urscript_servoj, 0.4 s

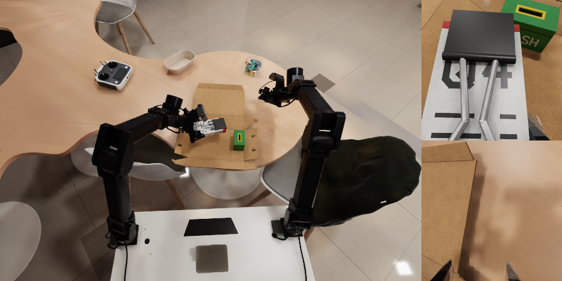R joints -6 124 104 -37 -30 10, 543 -269 107, 47 47 -75, 4 -86 -52, 39. L joints -25 113 79 -21 36 44, 405 18 84, 16 -72 -67, -98 -21 -1, 70. Camera -145 12 875, 53 -3 -85, -5 -100 1
servoj([-0.1048, 2.1612, 1.8165, -0.6499, -0.5307, 0.1669]) # right
rq_move(141) # right
servoj([-0.4331, 1.9659, 1.3782, -0.3580, 0.6345, 0.7668]) # left
rq_move(52) # left

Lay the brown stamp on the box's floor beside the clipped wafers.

servoj([-0.1114, 2.2621, 1.9408, -0.6419, -0.3240, 0.1001]) # right
rq_move(142) # right
servoj([-0.4130, 2.1571, 1.5640, -0.5530, 0.7763, 1.0526]) # left
rq_move(84) # left
